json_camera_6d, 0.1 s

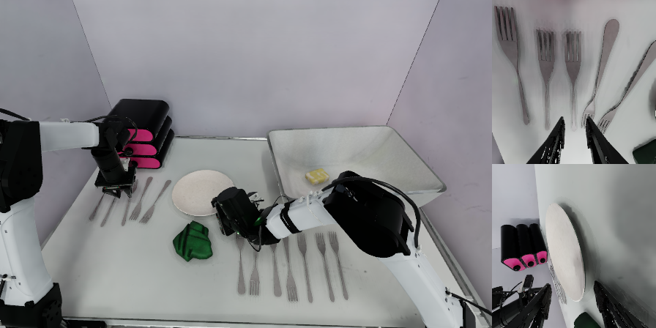R -83 136 818, -48 -10 87, 28 93 26, 55. L -379 94 828, -3 69 72, 99 -6 10, 27. Camera 677, 2 -75 -66
{"right": {"position": [-0.083, 0.136, 0.818], "rotation": [0.833, -0.363, 0.417, 0.275, 0.926, 0.257], "gripper": 0.055}, "left": {"position": [-0.379, 0.094, 0.828], "rotation": [-0.118, -0.717, 0.688, 0.993, -0.063, 0.104], "gripper": 0.027}}

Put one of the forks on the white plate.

{"right": {"position": [-0.078, 0.122, 0.787], "rotation": [0.832, -0.361, 0.421, 0.275, 0.928, 0.253], "gripper": 0.056}, "left": {"position": [-0.379, 0.116, 0.842], "rotation": [-0.119, -0.706, 0.698, 0.992, -0.061, 0.107], "gripper": 0.026}}
